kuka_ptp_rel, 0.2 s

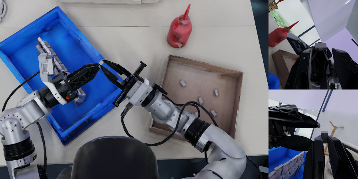R joints -44 -45 59 -1 24 -36 -11, 302 18 187, 47 79 40, 70 -60 38, 8. L joints -22 12 24 -16 -89 69 -9, 295 39 188, 50 -84 22, -55 -11 83, 29. Camera -1 0 861, 34 -6 -94, -1 -100 6

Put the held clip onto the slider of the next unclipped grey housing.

R: GRIP(0.0)
L: PTP_REL {A1 -0.39, A2 -0.12, A3 -0.15, A4 0.17, A5 -0.05, A6 -0.10, A7 0.42}
L: GRIP(30.5)
